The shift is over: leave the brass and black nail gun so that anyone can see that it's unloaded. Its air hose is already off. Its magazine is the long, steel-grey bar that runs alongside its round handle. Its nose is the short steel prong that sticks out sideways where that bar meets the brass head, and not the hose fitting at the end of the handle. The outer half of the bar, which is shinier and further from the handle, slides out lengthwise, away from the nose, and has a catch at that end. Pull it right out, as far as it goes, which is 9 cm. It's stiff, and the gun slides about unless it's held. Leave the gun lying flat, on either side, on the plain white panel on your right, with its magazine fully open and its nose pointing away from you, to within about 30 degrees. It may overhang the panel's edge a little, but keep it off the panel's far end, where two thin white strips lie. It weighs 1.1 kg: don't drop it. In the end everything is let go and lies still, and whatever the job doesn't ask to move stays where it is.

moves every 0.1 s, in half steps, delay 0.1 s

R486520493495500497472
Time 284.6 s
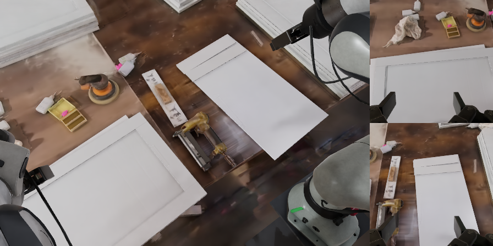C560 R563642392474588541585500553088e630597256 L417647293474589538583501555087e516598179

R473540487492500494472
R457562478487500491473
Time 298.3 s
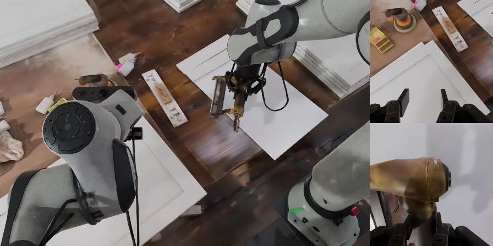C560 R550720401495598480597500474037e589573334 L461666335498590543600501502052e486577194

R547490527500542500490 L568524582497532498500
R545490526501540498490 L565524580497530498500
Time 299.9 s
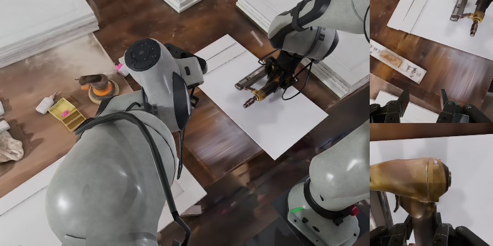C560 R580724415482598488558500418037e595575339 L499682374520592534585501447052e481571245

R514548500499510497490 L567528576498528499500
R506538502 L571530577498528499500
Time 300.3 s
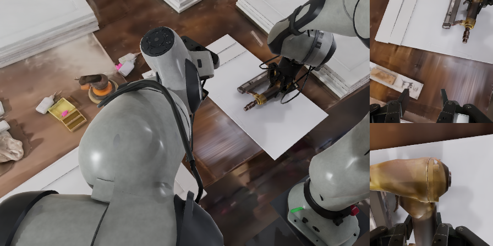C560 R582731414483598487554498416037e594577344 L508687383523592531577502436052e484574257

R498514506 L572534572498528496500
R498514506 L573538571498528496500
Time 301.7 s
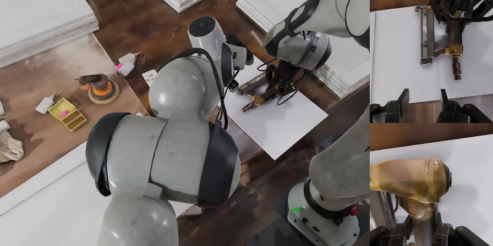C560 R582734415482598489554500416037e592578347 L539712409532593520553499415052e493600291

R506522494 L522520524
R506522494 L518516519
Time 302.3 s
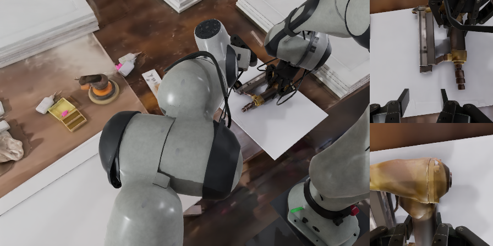C560 R581735416482598489554501416037e592579347 L543717413533592520552500415052e495605295

R507522493 L514514512
R507522493 L511510509
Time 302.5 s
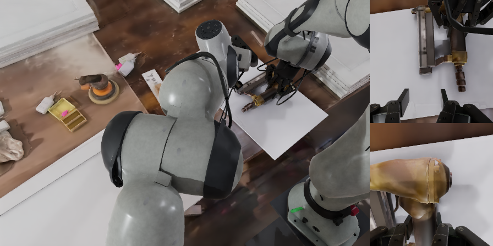C560 R581735416482598489554501416037e592579347 L544718413533592519552500414052e495606295

R507522493 L506504509
R507522493 L504500508
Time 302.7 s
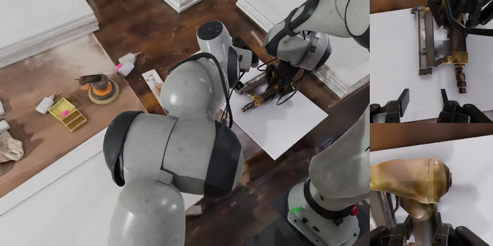C560 R581735416482598489554501416037e592579347 L544718413533592519552500414052e496607296

R507522493 L503498507
R507522493 L502498504
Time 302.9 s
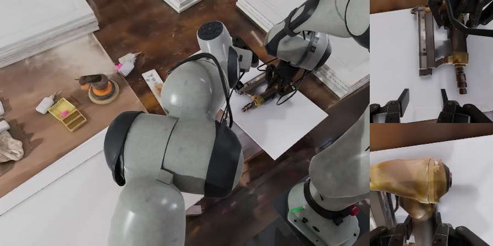C560 R581735416482598489554501416037e592579347 L544718414533592520552500414052e496607296

R507522493 L502498504
R507522493 L503498502
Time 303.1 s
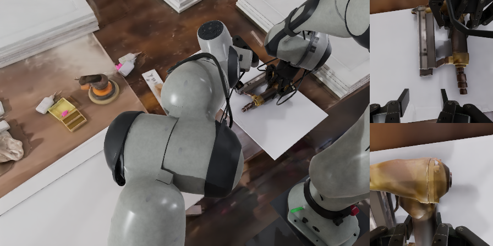C560 R581735416482598489554501416037e592579348 L544718414532593519552500415052e496607296

R506522492
R507522493
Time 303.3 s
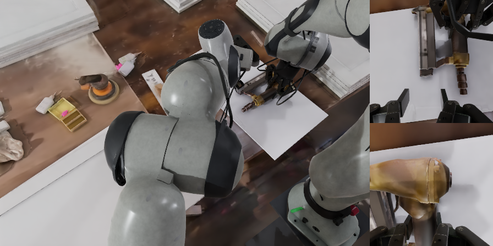C560 R581735416482598489554501416037e592579348 L545718414532593519552500415052e496607296

R507522493
R507522493
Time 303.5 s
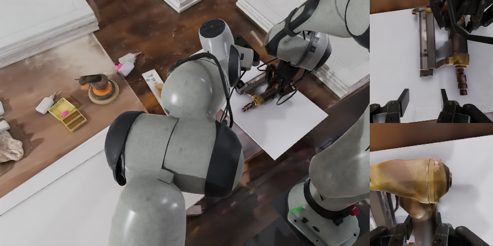C560 R581735416482598489554501416037e592579348 L545718414532593519552500415052e496607296

R506522492
R507520493
R506522492
R504520493 L505512503
R503518495 L512524508
R501518498 L520544513
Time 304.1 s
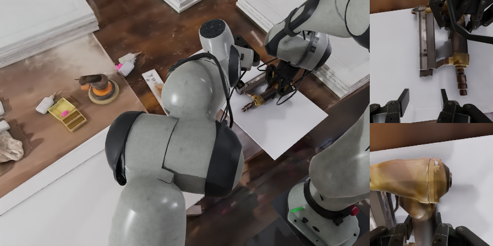C560 R581735416482598489554501416037e592579348 L545719414532593519552499415052e496608297

R500516500 L527558521502502501500
R500516500 L528566523
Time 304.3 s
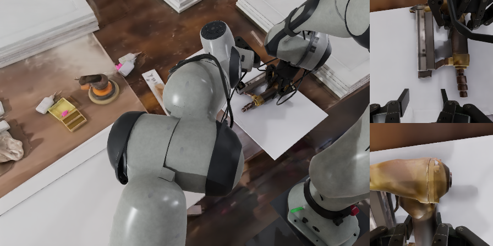C560 R581735416482598490554501416037e592579348 L546722414532593518552499414052e497611298

R501516498 L527562525
R502516497 L524552526
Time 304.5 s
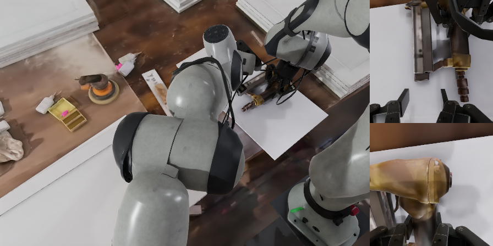C560 R581735416482598490554501416037e592579348 L549729415531593517551498414052e498616300

R502516494 L518540524
R502516494 L514530522
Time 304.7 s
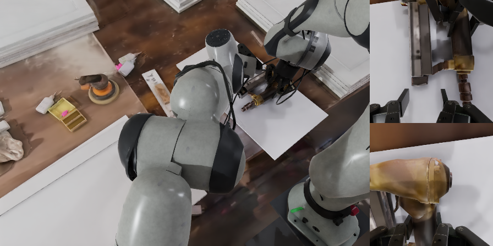C560 R581735416482598490554501416037e592579348 L550732416531593517551498414052e499619301

R502516494 L511522519
R502516494 L509518518
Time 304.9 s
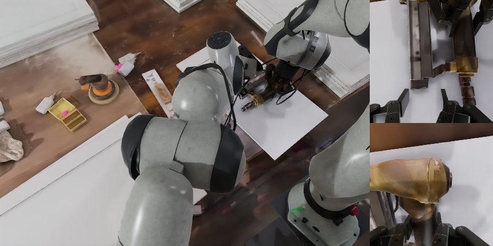C560 R581735416482598490554501416037e592579348 L551734417531593517551498414052e499621302

R502516494 L509516516
R502516494 L507516514
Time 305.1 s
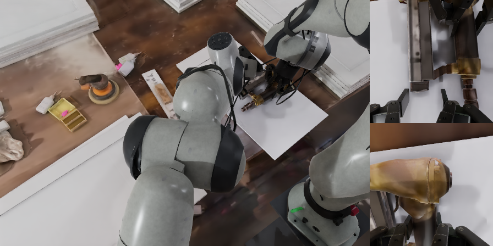C560 R581735416482598490554501416037e592579348 L551735417531593517551498414052e500622302

R502516494 L508518513
R502516494 L508516513
